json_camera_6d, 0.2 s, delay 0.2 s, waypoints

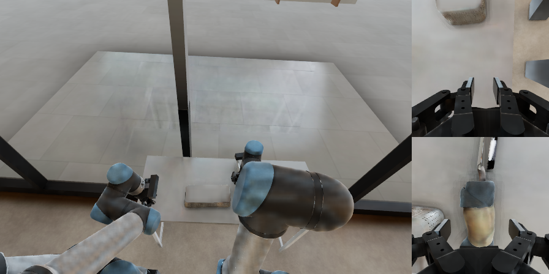R 200 239 1050, -2 68 74, 99 -11 13, 80. L -246 283 913, 20 55 81, -1 83 -56, 28. Camera 1003, 3 -68 -73
{"right": {"position": [0.200, 0.239, 1.050], "rotation": [-0.167, -0.728, 0.665, 0.986, -0.108, 0.130], "gripper": 0.080}, "left": {"position": [-0.246, 0.283, 0.913], "rotation": [0.980, -0.099, -0.171, -0.014, 0.828, -0.561], "gripper": 0.028}}

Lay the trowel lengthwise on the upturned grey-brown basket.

{"right": {"position": [0.199, 0.272, 1.082], "rotation": [-0.160, -0.727, 0.668, 0.987, -0.100, 0.127], "gripper": 0.040}, "left": {"position": [-0.246, 0.284, 0.913], "rotation": [0.979, -0.098, -0.176, -0.018, 0.829, -0.559], "gripper": 0.028}}
